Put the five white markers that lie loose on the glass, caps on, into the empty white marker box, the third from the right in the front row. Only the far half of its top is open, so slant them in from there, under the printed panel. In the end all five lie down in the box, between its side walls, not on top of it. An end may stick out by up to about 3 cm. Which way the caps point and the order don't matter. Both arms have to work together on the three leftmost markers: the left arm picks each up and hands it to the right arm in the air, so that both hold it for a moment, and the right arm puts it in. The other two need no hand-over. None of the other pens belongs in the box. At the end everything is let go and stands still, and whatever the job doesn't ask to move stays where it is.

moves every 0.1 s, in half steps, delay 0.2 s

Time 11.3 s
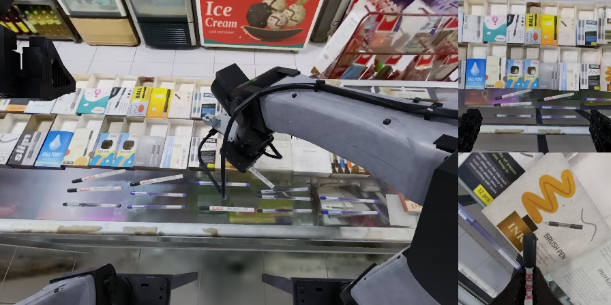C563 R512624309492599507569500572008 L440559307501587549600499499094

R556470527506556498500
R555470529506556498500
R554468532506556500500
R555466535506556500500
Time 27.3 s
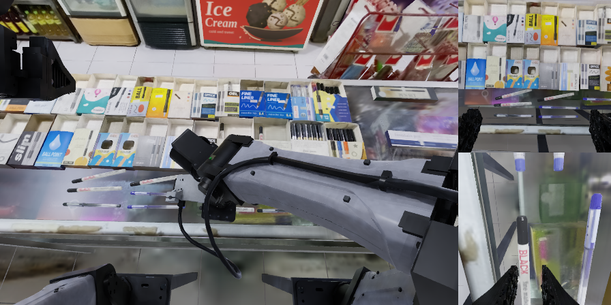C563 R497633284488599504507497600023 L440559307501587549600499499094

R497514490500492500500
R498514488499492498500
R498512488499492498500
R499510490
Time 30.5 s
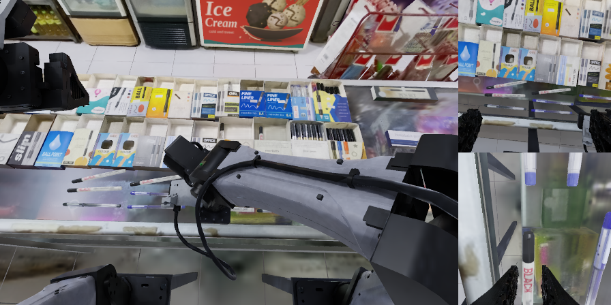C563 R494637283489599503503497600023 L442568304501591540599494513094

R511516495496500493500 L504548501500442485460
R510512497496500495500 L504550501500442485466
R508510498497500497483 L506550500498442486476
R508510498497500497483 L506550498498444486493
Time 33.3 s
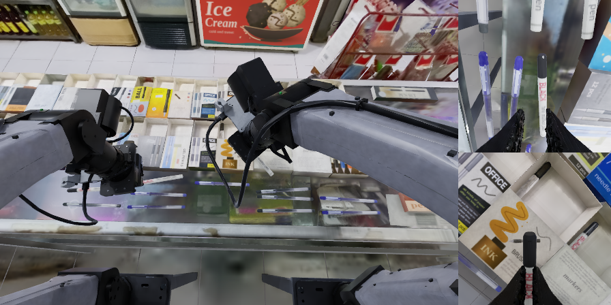C563 R514618318484593534577490563008 L452627297507599509486492599021

R540462584529554518500 L503510489494494495500
R540464588529554518500 L502512485493494496500
R539464593529554518500 L502510485493496496500
R538462597529554518500 L501508489495498497500
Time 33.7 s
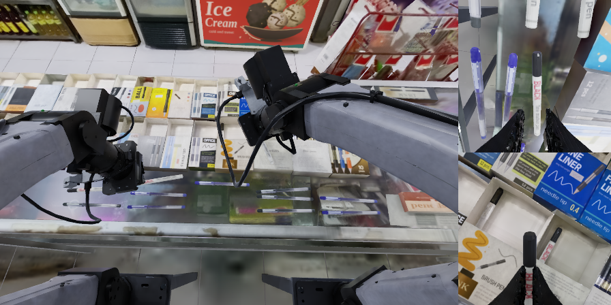C563 R521615329488588545591492542008 L452628298508599511483491598021

R536456598531554520500 L500504494
R536456598531554520500
R533476588526546517500
R528494577523538514500
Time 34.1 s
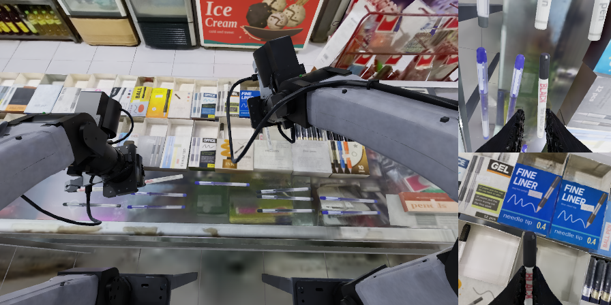C563 R526615339494585553598496517008 L452629297509599509481493598021

R520496557519526509500
R512496545517518507500
R506492540516512505500
R507494537514510504500
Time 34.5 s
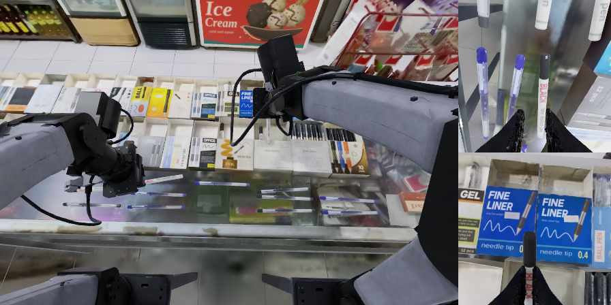C563 R530619347499583556600500501008 L452629297509599509481493598021

R508496533513508502500
R507494531513506502500
R506488532514506504500
R505490530514506504500
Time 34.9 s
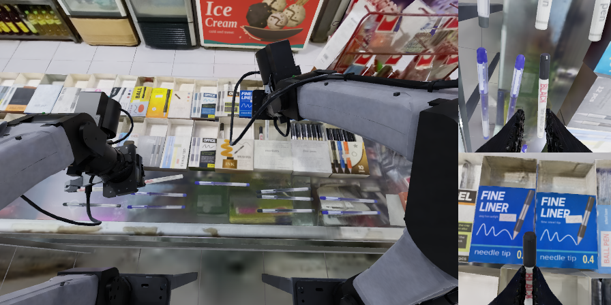C563 R530622348500583556600501499008 L452629297509599509481493598021

R504494528511506503500
R504492526511506503500
R506488525511504503500
R506480525513504502500
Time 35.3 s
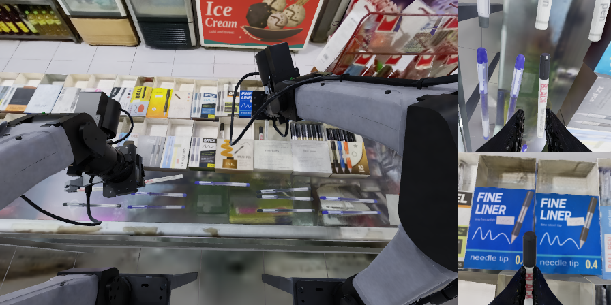C563 R530625349500583555600501498008 L452629297509599509481493598021

R504476526514504504500
R503476524513504502500
R503478522513504502500
R503478522513504502500
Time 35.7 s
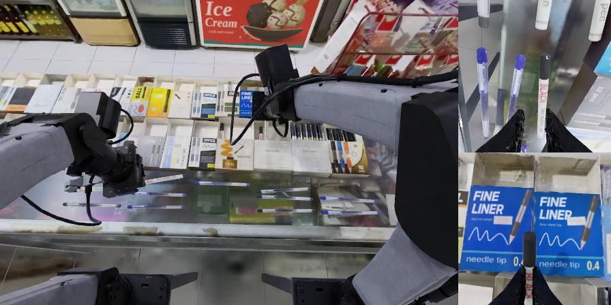C563 R531625349500583555600501498008 L452629297509599509481493598021

R504480520511504503500
R504484513509504501500
R505488509
R503490503
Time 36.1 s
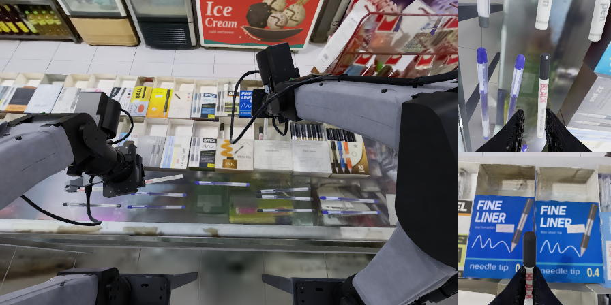C563 R531624351500581558600502497008 L452629297509599509481493598021

R502492499
R502494499
R499494498
R499494498
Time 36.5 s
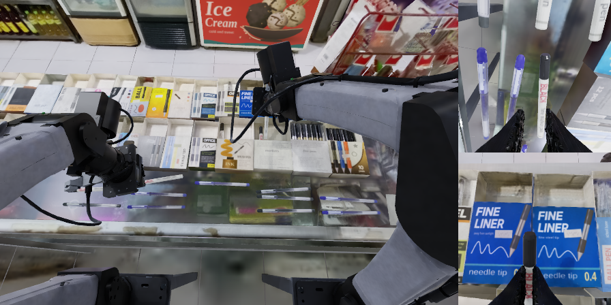C563 R531623352501580560600502496008 L452629297509599509481493598021

R499494498
R499496498
R499496498
R499496498
R499496498
R499496498
R499496498
R499496498
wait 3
R499504498
hold
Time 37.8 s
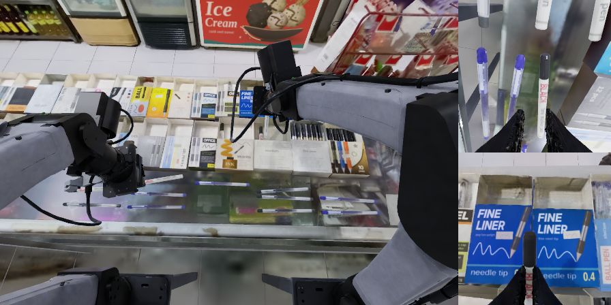C563 R531622352500580561600502496008 L452629297509599509481493598021

R500522473484498501500 L500512506
R501538448471498502500 L498522515
R499542444467498502500 L497522518
R498544434463496503500 L497522524
R496542432464496505500 L496520528506498500500
R496540432464496507500 L496520526
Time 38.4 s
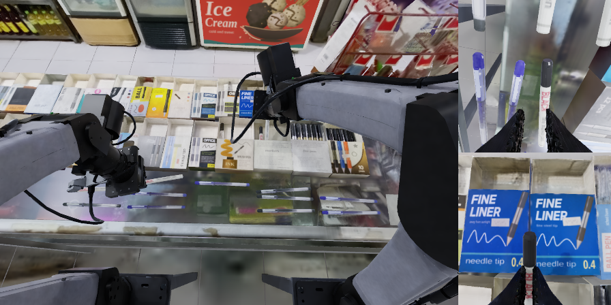C563 R531625349501584554600502495008 L452632297509599506481496598021

R496532445470496505500 L496514522
R496528447472498504500 L499506517
R497524451474498504500 L500500513
R498522453476498503500 L500500508
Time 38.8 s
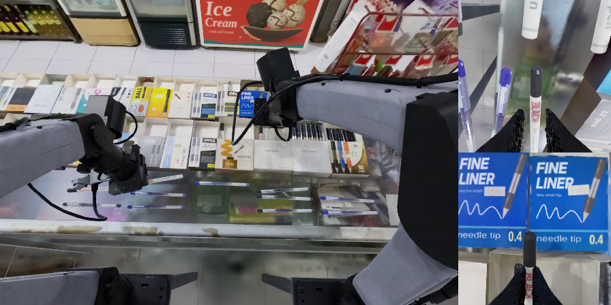C563 R531629342499590544600503496008 L452635300509599507480495598021

R497522455476498505500 L500500506
R497520457478498505500 L500500506
R497518457478498505500 L500500506
R497516463482498503500
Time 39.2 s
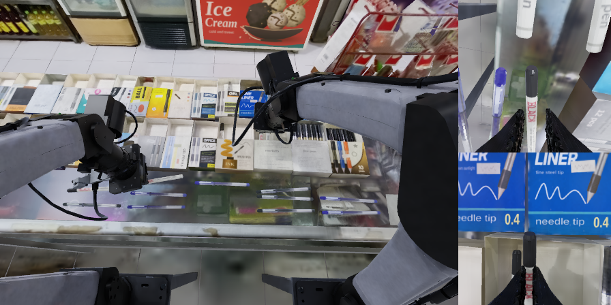C563 R531630339499592539600503496008 L452635300509599508480494598021

R497516463482498503500
R495516464482496503500
R496514466482496503500
R496514468484496503500
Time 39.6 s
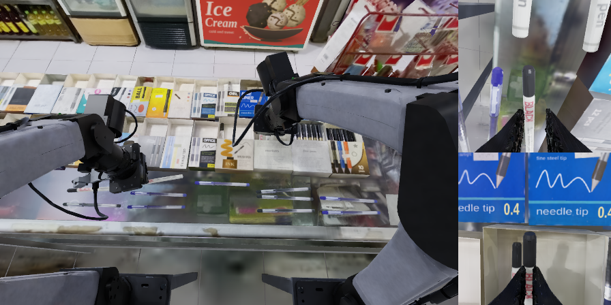C563 R531631337498593536600504496008 L452635301509599509480493598021

R498512471486498502500
R497510476488498502500
R497510476488498502500
R497510476488498502500
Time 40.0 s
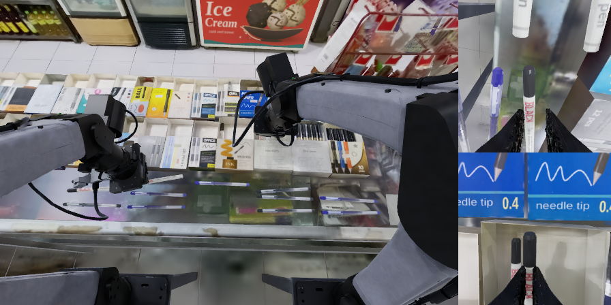C563 R531631336498594534600504496008 L452635301509599509480493598021

R498508480490498503500
R498506486492498502500
R499504490
R500504494
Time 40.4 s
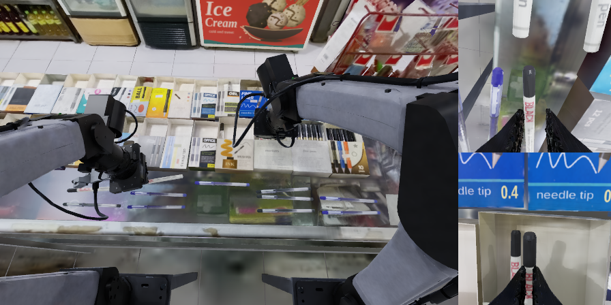C563 R531632334497595531600504496008 L452635301509599509480493598021

hold
hold
hold
R502508499 L499506496496500499500
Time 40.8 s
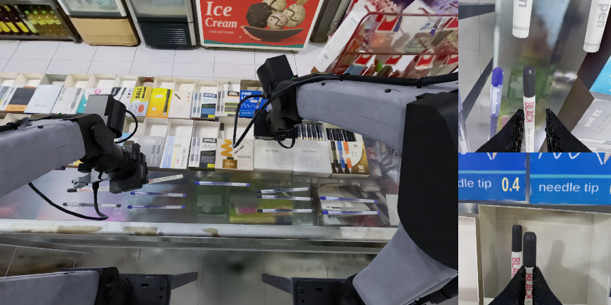C563 R531632333496596529600505497008 L452635301509599509480493598021

R503514497497500497500 L498514492492502500500
R503518495 L497518490489502499500
R503522495495500497500 L497518490490502501500
R503522495495500497511 L498512494492502500500
R503522495495500497511 L501508496494502500500
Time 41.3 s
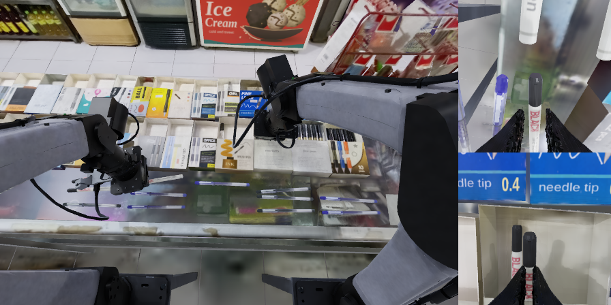C563 R531632333496596529600505497008 L451638299510599504481498598021

R500500500500500500508 L501506498
R498480507507500502500 L501506498
R497450511514500504500 L501506498496502499484
R495424516521500506500 L499506498496502501484
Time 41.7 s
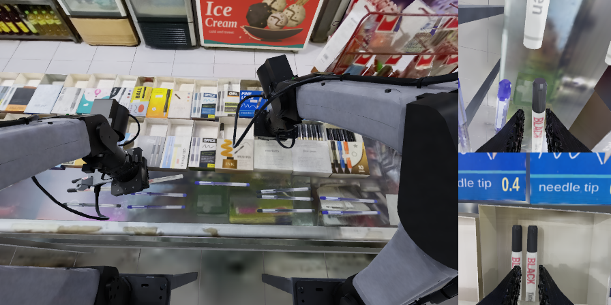C563 R531632333496596529600505497018 L451638299510600502481500598021

R495420516523500508500 L501502496496502501493
R493444511518514511506 L501500496
R490470503512526517506 L501500496
R487488500506538521508 L501470491
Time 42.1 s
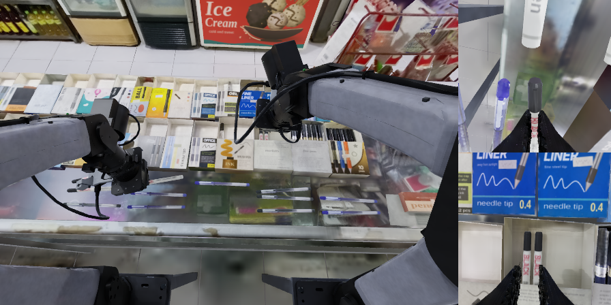C563 R530621335492592539599510497020 L451638299510599502481500598008

R484490501510544524506 L504442484496504499500
R478480509515546527509 L514416491496506499500
R477474513517546528506 L524394503498510501500
R483476520517536520500 L521414502498508501500
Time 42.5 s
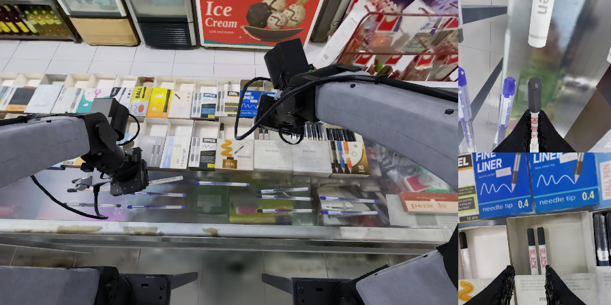C563 R530619333491591541596518480031 L451636298510600501481501598008

R487478521518536518506 L537432503494510500500
R487480519517536516506 L548442506489508499500
R488480516517534514500 L551444516492506500500
R487476521517534516506 L557456529492504500500
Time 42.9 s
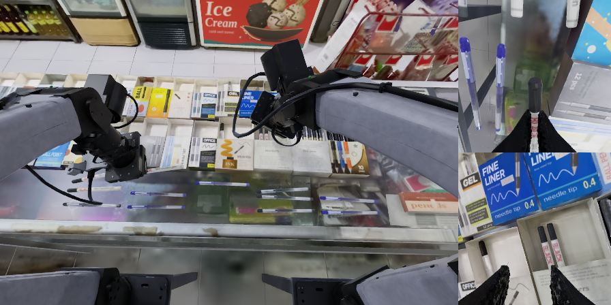C563 R527616332489588546588530463040 L456624303510599503487499599008

R489476520517536516506 L560468525490500501500
R491478519517536516500 L564474531490500501500
R490478516517536516505 L566470536492500500500
R491476517518536518505 L566470538492498500500
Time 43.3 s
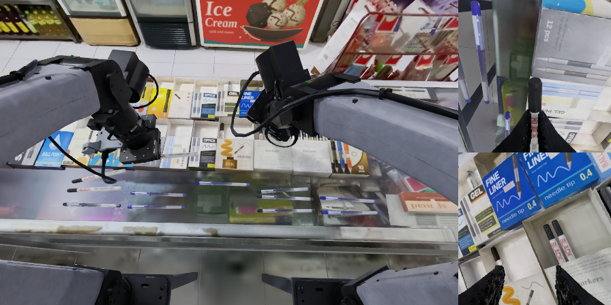C563 R526614332490586549580536453046 L464620310510599502491498600008

R491476517518536518500 L566470538492498500500
R491476517518538518506 L567472536492500500500
R489476518518538518506 L567472534490500501500
R491476517517536516500 L566472532490500501500
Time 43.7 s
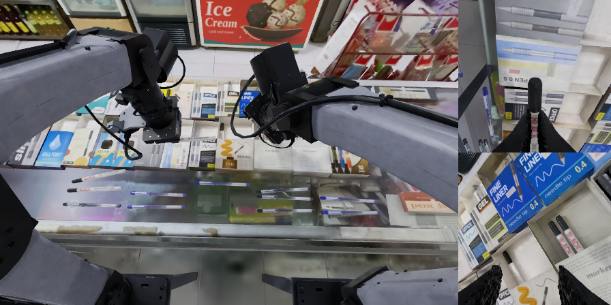C563 R524612332491584554567545441053 L476616321511599503493498600008

R493476517517538516506 L566472532490500501500
R493474517519538515506 L567472528490500501500
R493474517520538517500 L566472526488500502500
R493472517520538517506 L566472526489502504500
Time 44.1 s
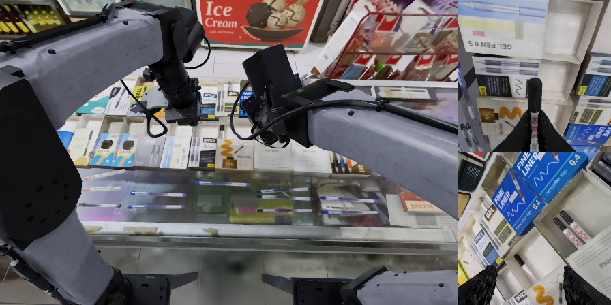C563 R523610332494582557554551433062 L486613331511599503496497600008

R493474517518538518506 L566474524489502504500
R494474514517536516500 L562478517487502504500
R495476516516528512500 L539484498487500504500
R493472517517534516506 L519492480485498505500
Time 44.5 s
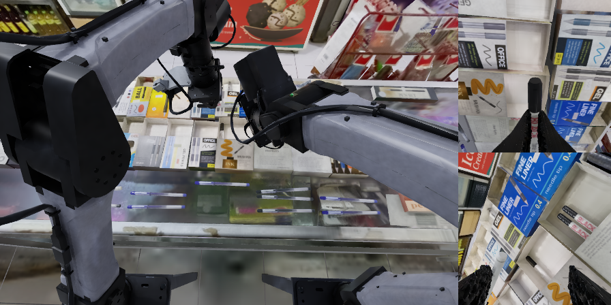C563 R521609331497579561538557427067 L497610342512599505498496600008

R491466517520540519506 L502496466483498505500
R487464519521546521508 L501494470487498504500
R488464522521546521505 L505496475490498503500
R492474536520542519500 L506496477490498503500
